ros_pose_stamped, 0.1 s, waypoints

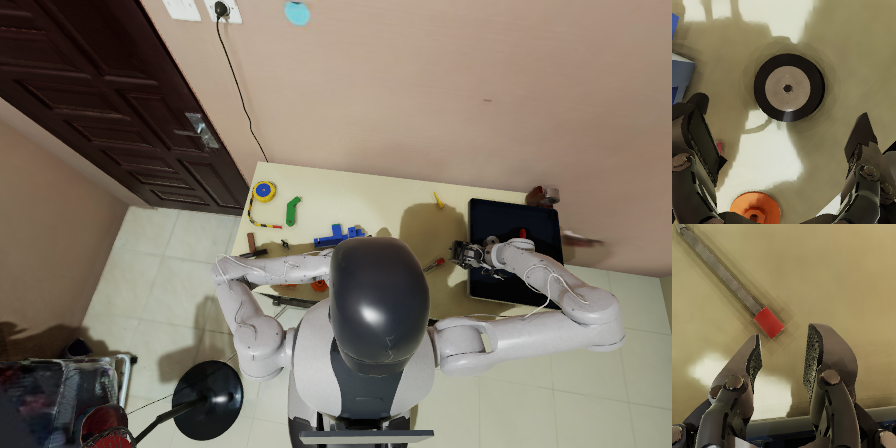R 311 -373 83, 21 60 -77, 97 -23 8, 32. L 277 -31 94, 24 -43 -87, -86 -51 2, 95. Camera 26 56 1227, 34 1 -94, -1 -100 -1
right_pose: {position: {x: 0.3113, y: -0.3727, z: 0.0835}, orientation: {x: -0.731, y: -0.593, z: -0.286, w: 0.179}}
right_gripper: {position: 0.0322}
left_pose: {position: {x: 0.2766, y: -0.0311, z: 0.0940}, orientation: {x: 0.843, y: -0.475, z: 0.215, w: 0.133}}
left_gripper: {position: 0.0948}

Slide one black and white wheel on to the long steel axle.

right_pose: {position: {x: 0.3153, y: -0.3750, z: 0.0822}, orientation: {x: -0.680, y: -0.649, z: -0.271, w: 0.208}}
right_gripper: {position: 0.0380}
left_pose: {position: {x: 0.2771, y: -0.0302, z: 0.0939}, orientation: {x: 0.843, y: -0.476, z: 0.215, w: 0.133}}
left_gripper: {position: 0.0938}
